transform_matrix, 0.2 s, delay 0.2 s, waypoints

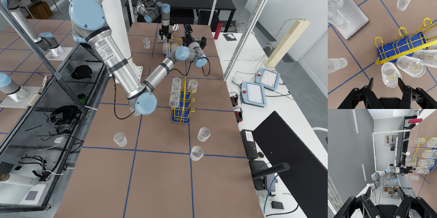R 503 -93 511, -31 94 13, -4 13 -99, 88. L 356 336 198, 0 1 -100, 81 -59 -1, 79. Camera 403 -1122 1004, -2 57 -82, 100 5 1
right matrix: 0.949 -0.035 -0.312 0.503 0.314 0.127 0.941 -0.093 0.006 -0.991 0.132 0.511; gripper: 0.088
left matrix: 0.585 0.811 -0.004 0.356 0.811 -0.585 0.007 0.336 0.004 -0.007 -1.000 0.198; gripper: 0.079

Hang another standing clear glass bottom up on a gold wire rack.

right matrix: 0.951 -0.038 -0.308 0.504 0.310 0.124 0.943 -0.094 0.002 -0.992 0.130 0.511
left matrix: 0.565 0.825 -0.020 0.301 0.825 -0.564 0.026 0.382 0.010 -0.031 -0.999 0.201
